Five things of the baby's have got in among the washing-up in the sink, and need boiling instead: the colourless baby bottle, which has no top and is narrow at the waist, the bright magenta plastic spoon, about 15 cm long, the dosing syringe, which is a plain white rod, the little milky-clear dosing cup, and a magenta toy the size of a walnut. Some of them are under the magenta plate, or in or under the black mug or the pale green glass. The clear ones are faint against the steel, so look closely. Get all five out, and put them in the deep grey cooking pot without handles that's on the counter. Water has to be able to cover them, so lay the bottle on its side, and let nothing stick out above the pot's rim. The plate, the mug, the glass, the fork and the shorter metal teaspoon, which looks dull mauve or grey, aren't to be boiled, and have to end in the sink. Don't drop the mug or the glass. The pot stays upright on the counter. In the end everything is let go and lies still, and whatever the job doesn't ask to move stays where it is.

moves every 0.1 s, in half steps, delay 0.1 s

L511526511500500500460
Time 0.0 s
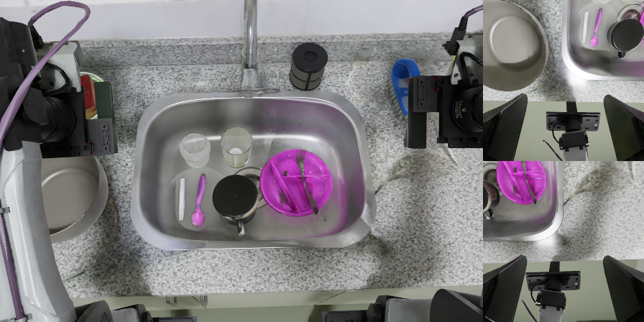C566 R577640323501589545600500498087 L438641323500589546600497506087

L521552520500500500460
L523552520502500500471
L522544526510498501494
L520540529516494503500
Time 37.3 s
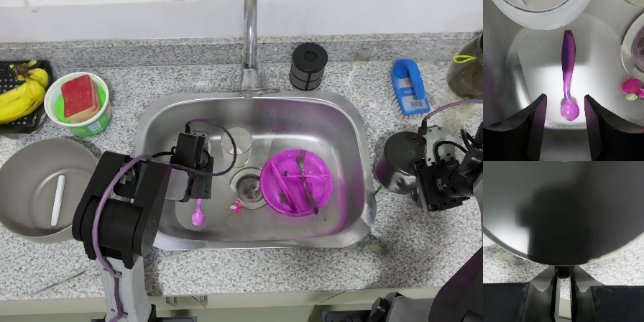C566 R595698316488594531597504524008 L471740341506589545599499490042

R529462536518488497492 L506530500
R528462534518488497492 L504528500
R528460534518490497492 L502528500
R528462534518490497492 L502528500
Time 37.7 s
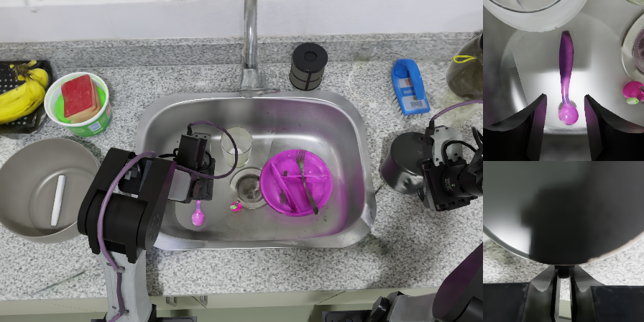C566 R599699317487594531597505525008 L471743341506589545599499489042

R526462532516490497492 L504528500
R520462531516490497492 L502524500
R514460531516490497492 L502518500
R510460531516492497492 L500516502
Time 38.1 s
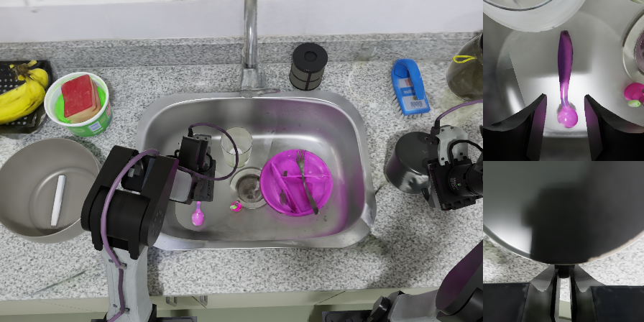C566 R601699317487594531596505526008 L472744341506589545599499489042

R510460531518492497492 L500516500
R510460531518492497492 L500516500
R510460531518492497492 L500512500
R508464529516494497492 L502506504
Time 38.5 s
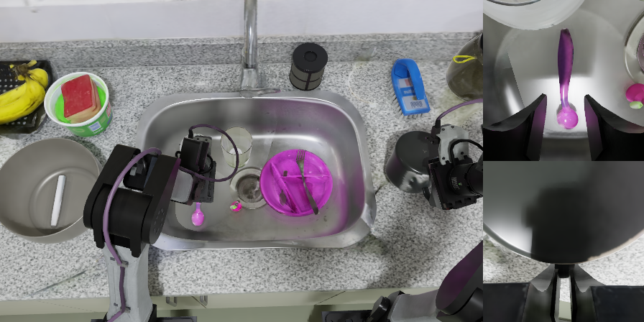C566 R601698318487593533596504528008 L471746340505590544599499490042

R505474518512496497492 L501500508
R501484508506498498492 L502498506
R500490502
R502490502
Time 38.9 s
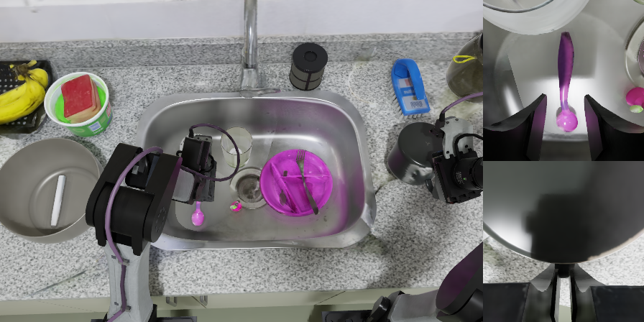C566 R602696320486592536595503530008 L472746341504589545600500491042

R502492502
R502492502
R502494500
hold
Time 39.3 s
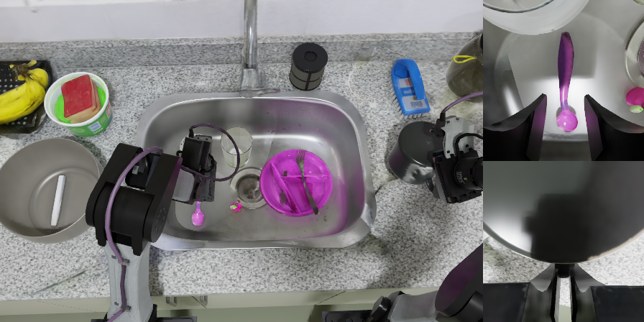C566 R602695321487592537595502530008 L472746341504589545600500491042

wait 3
R500518500502500500492
R500536500
R500552500504500500492 L498514498
R498560500 L498524500
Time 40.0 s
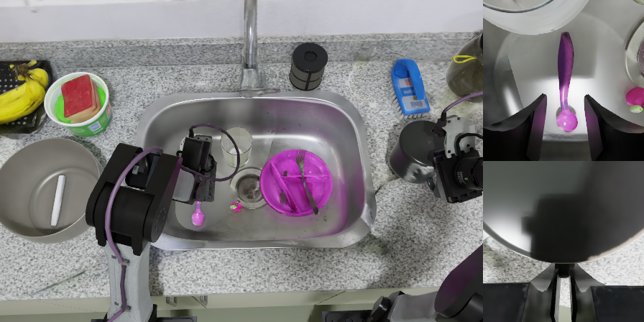C566 R602696321487591538596501529008 L472746341504589545600500491042

R498558500504500502492 L500528500
R500544504 L500520502
R502542506 L501510508
R500544504 L503508512
